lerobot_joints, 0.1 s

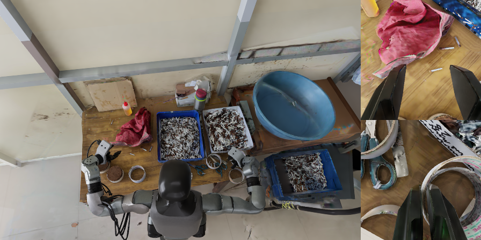R joints -11 -77 -1 -3 26 34 59, 257 -296 43, 35 29 -89, 75 -66 8, 4. L joints 11 73 50 -1 -39 42 -67, 250 325 143, 68 -45 -57, -54 -84 1, 47. Camera -121 1 1166, 48 1 -88, 5 -100 2
{"right_j1.pos": -11.4, "right_j2.pos": -77.3, "right_j3.pos": -0.6, "right_j4.pos": -2.6, "right_j5.pos": 25.6, "right_j6.pos": 33.5, "right_j7.pos": 59.3, "right_grip.pos": 5, "left_j1.pos": 10.6, "left_j2.pos": 72.7, "left_j3.pos": 49.7, "left_j4.pos": -1.5, "left_j5.pos": -38.9, "left_j6.pos": 42.4, "left_j7.pos": -67.4, "left_grip.pos": 57}

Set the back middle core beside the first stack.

{"right_j1.pos": -11.8, "right_j2.pos": -77.2, "right_j3.pos": -0.3, "right_j4.pos": -2.6, "right_j5.pos": 25.8, "right_j6.pos": 33.9, "right_j7.pos": 59.7, "right_grip.pos": 0, "left_j1.pos": 10.6, "left_j2.pos": 72.7, "left_j3.pos": 49.7, "left_j4.pos": -1.5, "left_j5.pos": -38.9, "left_j6.pos": 42.4, "left_j7.pos": -67.4, "left_grip.pos": 58}
